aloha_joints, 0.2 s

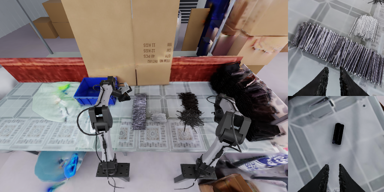R joints -25 110 86 -66 27 91, 294 -493 90, -19 -41 -89, -90 44 -1, 18. L joints 4 124 119 -73 41 66, 463 200 170, 19 -65 -74, -92 -37 9, 19. Camera -113 57 877, 65 2 -76, 2 -100 -2
[0.075, 2.167, 2.069, -1.277, 0.723, 1.150, 0.21, -0.433, 1.922, 1.503, -1.145, 0.466, 1.581, 0.19]

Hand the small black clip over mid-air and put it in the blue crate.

[0.031, 2.093, 1.971, -1.331, 0.877, 1.283, 0.22, -0.480, 1.877, 1.453, -1.044, 0.527, 1.582, 0.20]
